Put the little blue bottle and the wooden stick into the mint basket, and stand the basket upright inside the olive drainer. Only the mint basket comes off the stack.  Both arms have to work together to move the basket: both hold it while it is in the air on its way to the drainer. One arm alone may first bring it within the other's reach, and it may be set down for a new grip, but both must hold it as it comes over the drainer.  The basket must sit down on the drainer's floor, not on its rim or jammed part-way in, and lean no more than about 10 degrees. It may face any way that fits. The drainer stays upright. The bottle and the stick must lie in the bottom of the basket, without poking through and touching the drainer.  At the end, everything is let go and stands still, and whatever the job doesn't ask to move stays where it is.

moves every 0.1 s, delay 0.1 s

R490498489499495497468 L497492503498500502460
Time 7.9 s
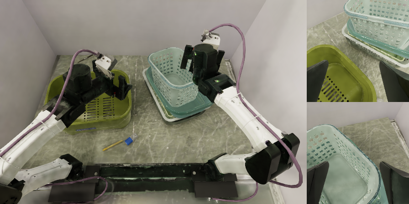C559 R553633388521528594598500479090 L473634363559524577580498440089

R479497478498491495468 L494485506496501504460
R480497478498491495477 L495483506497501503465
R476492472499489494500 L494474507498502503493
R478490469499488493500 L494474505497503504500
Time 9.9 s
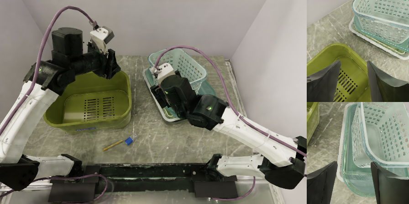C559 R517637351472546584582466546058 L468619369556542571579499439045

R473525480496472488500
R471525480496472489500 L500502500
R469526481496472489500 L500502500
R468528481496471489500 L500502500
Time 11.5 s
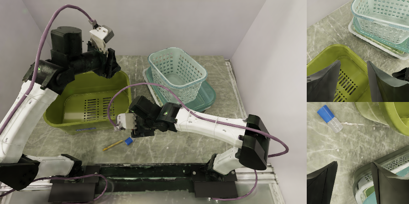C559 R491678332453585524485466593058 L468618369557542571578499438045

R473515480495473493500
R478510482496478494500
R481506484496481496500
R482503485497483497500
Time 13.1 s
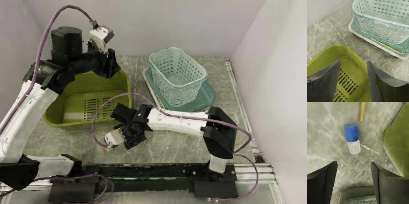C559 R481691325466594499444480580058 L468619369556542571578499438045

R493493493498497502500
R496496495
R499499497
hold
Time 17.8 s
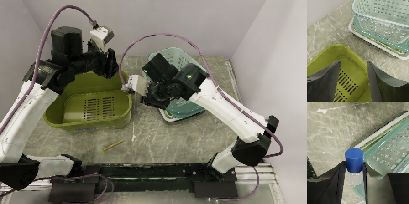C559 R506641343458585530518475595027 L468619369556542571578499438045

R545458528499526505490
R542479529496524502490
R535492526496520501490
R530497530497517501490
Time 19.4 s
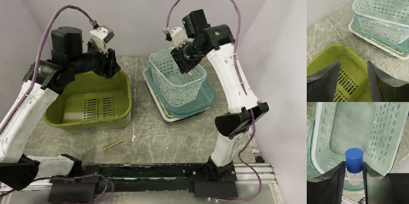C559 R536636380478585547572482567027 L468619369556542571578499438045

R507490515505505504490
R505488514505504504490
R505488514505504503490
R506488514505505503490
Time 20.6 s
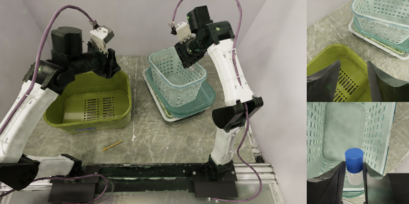C559 R540637388480584550578483560027 L468619369556542571578499438045

R504489504504502502490
R503491504503502502490
R502493503503501501490
R500495502
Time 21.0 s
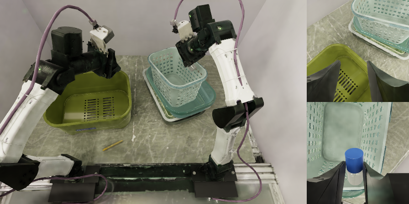C559 R541635388480583552579483559027 L468619369556542571578499438045

hold
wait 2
R499514501498501499490
R499529501496502497490
R499543501494502496490
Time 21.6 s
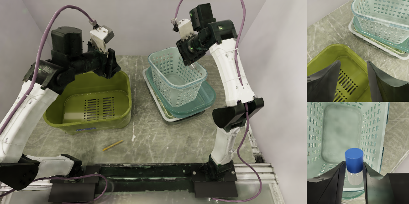C559 R541636389480583552580483558027 L468619369556542571578500438045

R500545501495503495490
R499534502499503496490
R497530503501502497490
R496529502501502497490
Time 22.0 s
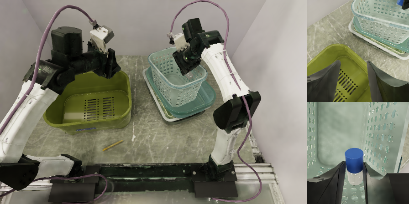C559 R541653390485589543580485558027 L468619369556542571578500438045

R496531502500502497490
R496535501498502496490
R496538501497502495490
R496539501497501495490
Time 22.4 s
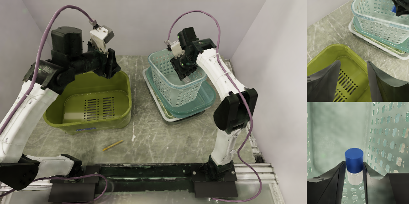C559 R541663391488590542581484556027 L468619369556542571578500438045

R496542501495501494490
R497543500494501494490
R498540499494501494490
R499533496495501495490
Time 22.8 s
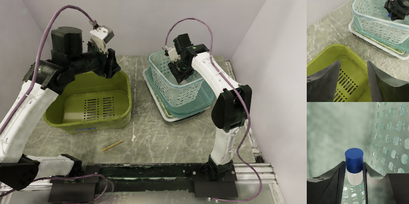C559 R540673392491591540581483556027 L468619369556542571578500438045

R499528495495500496490
R499524496496500496490
R499523495496500496490
R499524494495500496490
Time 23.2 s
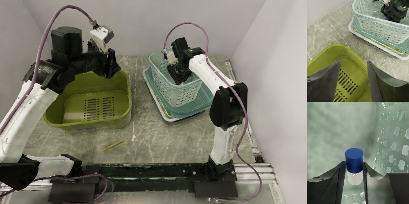C559 R539678393493592539582483555027 L468619369556542571578500438045

R500523492495500495490
R500522492495500495490
R500522492495500495490
R500521492495500496490
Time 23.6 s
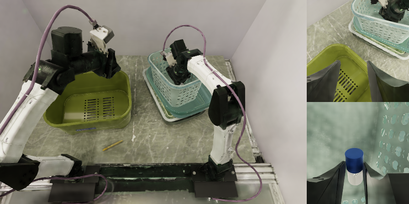C559 R539681394494592538582483555027 L468619369556542571578500438045

R501518491495499496490
R501516491495499496490
R501513490495499496517
R501513491496499496517
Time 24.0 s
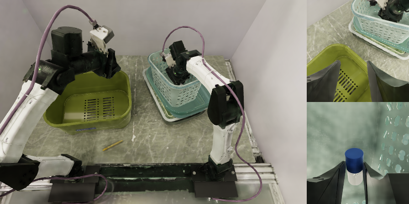C559 R539683394495593537582483555027 L468619369556542571578500438045

R501512491496499496516
R501512491496499497500
R501511491496499497500
R502509493496500498500
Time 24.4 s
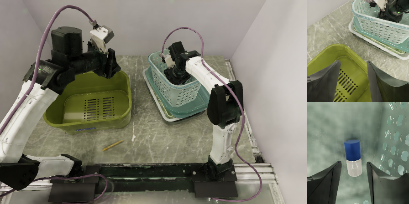C559 R539684393496593536581482555043 L468619369556542571578500438045

R502505496
R502502497
R501499497
R501498498
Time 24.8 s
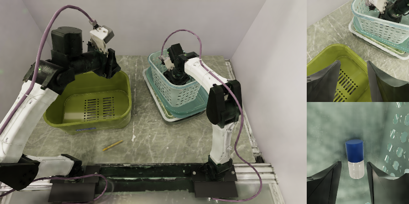C559 R539686392497594534581482556043 L468619369556542571578500438045

R501498498
hold
R500498500
R500498501
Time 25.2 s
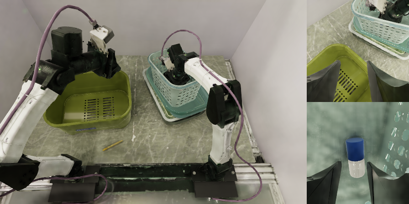C559 R539686391498594533581483556043 L468619369556542571578500438045

R499498501
R499498501
R500498501
R500498501
R500498501
R499498501
R500482500503499502500
R501466499505499503500
R502445498508498505500
R503423499512497507500
R503406501515497509500
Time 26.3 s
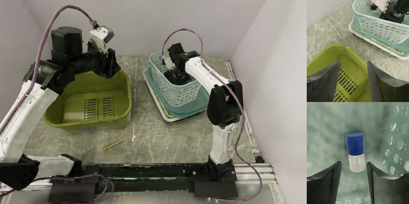C559 R540682390497594533581483556043 L468619369556542571578500438045

R502425500512497508500
R504430497510497507500
R506436493508496506500
R506429492508496507500
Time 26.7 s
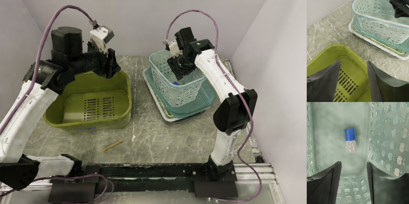C559 R539659391490588546582482554043 L468619369556542571578500438045

R504425485509495507500
R502427475509494507500
R499445462505493505500
R497459454503493503500
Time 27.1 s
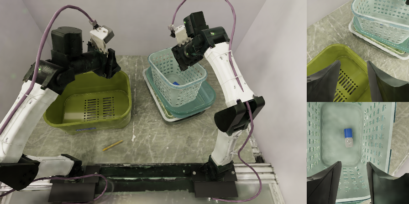C559 R540640388483583553582482554043 L468619369556542571578500438045

R494468453503494502500
R490474452503493502500
R490482452501494501500
R492488453500495501500
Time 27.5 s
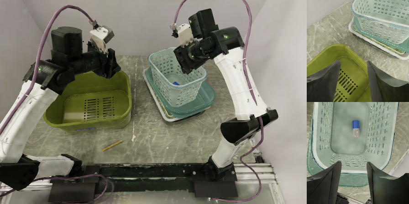C559 R538630375478581554579482559043 L468619369556542571578500438045

R494493465
R494493465
R494491464500499500500
R492491458500498500500
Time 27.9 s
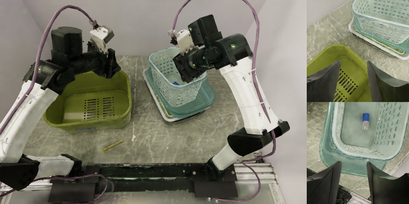C559 R536627363475581553576483563043 L468619369556542571578500438045

R495492465
R497492464501498500500
R496493463501498500500
R493495458500497500500
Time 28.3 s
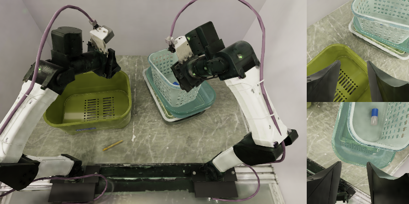C559 R533624351472581552573483566043 L468619369556542571578500438045

R486501458500495500500
R483508462500493500500
R484512472500495500500
R479518483501493501500
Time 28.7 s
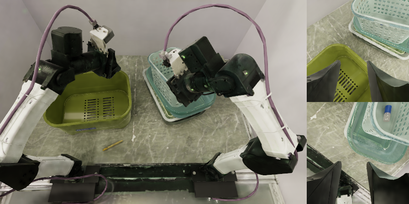C559 R528624337468581548567483573043 L468619369556542571578500438045

R472522493503491503500
R466526496504489504500
R461526498504487505500
R457524500505485506500
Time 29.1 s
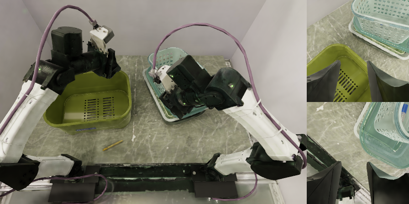C559 R523634331466584543559483579043 L468619369556542571578500438045

R456525501505483507500
R463517502505486507500
R463516500504485508500
R461516499504484508500
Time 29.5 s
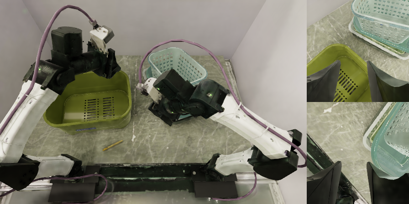C559 R514644330461583539549483585043 L468619369556542571578500438045

R457523497504482507500
R463518497503485506500
R461519498503484506500
R459523498503484506500
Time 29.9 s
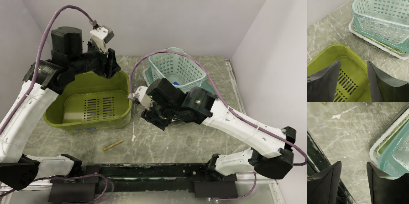C559 R506650328454582534538484591043 L468619369556542571578500438045

R456531497503482505500
R462526497502484504500
R461524497502484505500
R459523497503483506500
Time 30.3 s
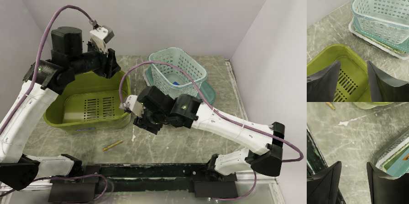C559 R498659327450582528527484595043 L468619369556542571578500438045

R456529494502481506500
R463526495502484505500
R462526495502483505500
R461525495502483506500
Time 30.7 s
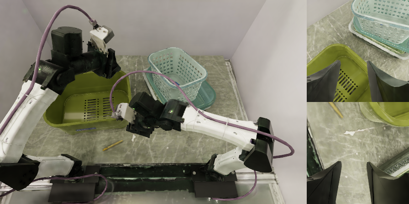C559 R489668325446581521515484598043 L468619369556542571578500438045

R456529493502481506500
R463526493501483505500
R464527492501483505500
R463525492502482506500
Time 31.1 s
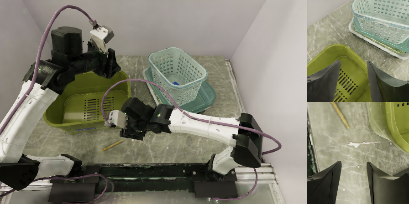C559 R481677324443581514502484599043 L468619369556542571578500438045

R458528491502480507500
R465526492501483505500
R468525492501484505500
R470519493501485506500
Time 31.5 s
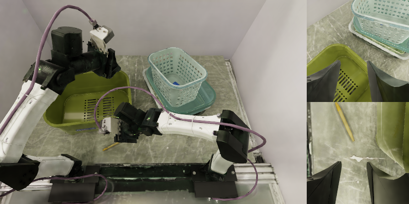C559 R472685322440580506489485598043 L468619369556542571578500438045

R469515493501486507500
R471514493501486506500
R473511494501488506500
R477502495501490506500
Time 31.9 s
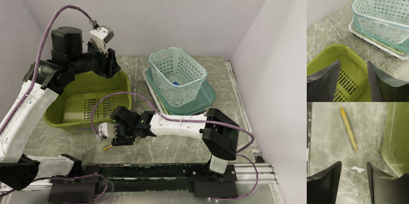C559 R468693321440580500480485597043 L468619369556542571578500438045

R477498496502491507500
R477495497502492507500
R476496497502492507500
R476497498501492507500
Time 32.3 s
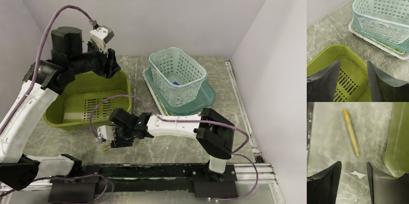C559 R466695320440580498476485596043 L468619369556542571578500438045

R477499497501492506500
R477498497501492506500
R479496498501493507500
R481493498501494507500
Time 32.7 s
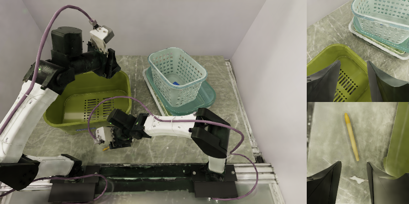C559 R464698320440580496472485595043 L468619369556542571578500438045

R483492498501495507500
R484492498500496506500
R485493498500496506500
R486493498500496505500
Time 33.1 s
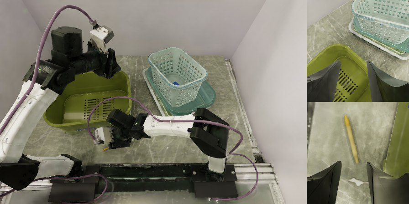C559 R463697320439579495472484595043 L468619369556542571578500438045

R487493498500496505500
R490495499501497503500
R495497499
hold
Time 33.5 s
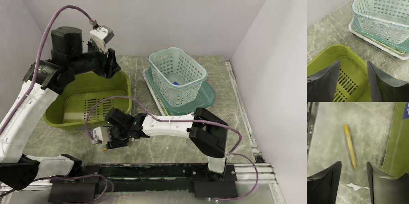C559 R459696319436577493469483594043 L468619369556542571578500438045

hold
R502501501
R502501501
R502501501
hold
R502501500
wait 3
R498512500
R495522499
R492533499500500500500
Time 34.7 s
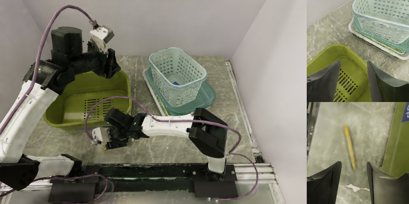C559 R459696319436576493468482593043 L468619369556542571578500438045

R491539498
R493536498
R496533498
R499525498
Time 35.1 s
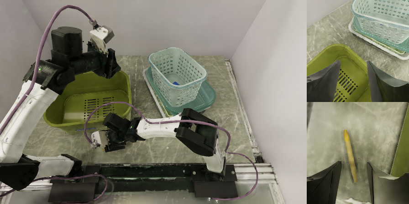C559 R456706319436577492467482593043 L468619369556542571578500438045

R501519499
R504517498
R508518498
R510518497499501496500
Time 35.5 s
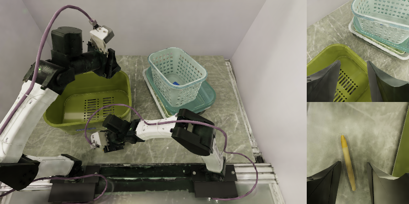C559 R453708319433574493468480593043 L468619369556542571578500438045

R511518496498501496500
R512518496498501495460
R511518496498501496460
R511517497499501496468
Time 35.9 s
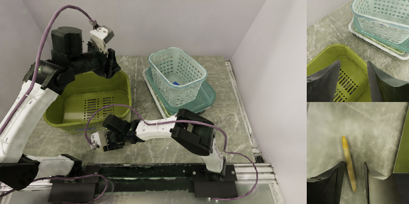C559 R453708319433574493468480593021 L468619369556542571578500438045

R510514498499501496491
R512514497498501494491
R513514497498501493491
R513503497498501493491
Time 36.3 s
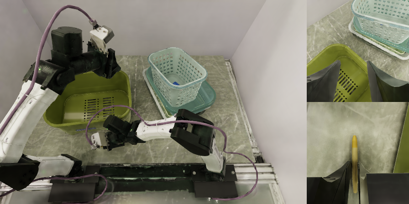C559 R452708319431572493468479592009 L468619369556542571578500438045

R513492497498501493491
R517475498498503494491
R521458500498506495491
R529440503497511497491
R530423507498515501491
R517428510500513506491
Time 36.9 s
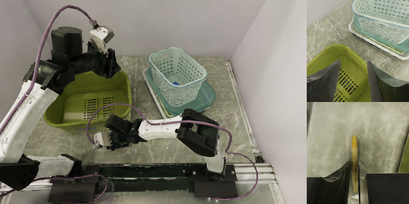C559 R461706317440580493471486595009 L468619369556542571578500438045

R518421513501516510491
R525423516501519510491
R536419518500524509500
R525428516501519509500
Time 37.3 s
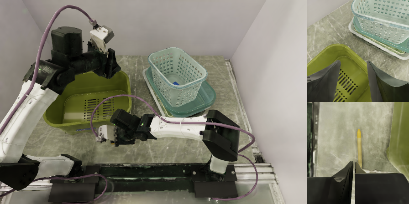C559 R470691318439580501485487598000 L468619369556542571578500438045

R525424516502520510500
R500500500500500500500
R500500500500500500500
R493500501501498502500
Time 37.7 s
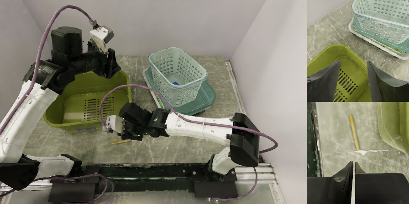C559 R477682320441580508498488599000 L468619369556542571578500438045

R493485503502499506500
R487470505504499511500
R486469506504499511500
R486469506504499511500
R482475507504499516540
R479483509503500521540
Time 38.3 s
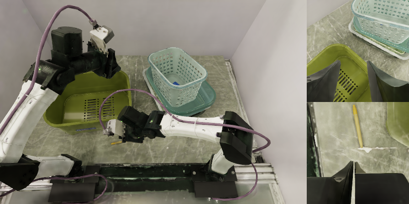C559 R479687319445583506498491600003 L468619369556542571578500438045

R475495510501502527535
R474507510499502529505
R469512513498503530500
R465508514499503531500
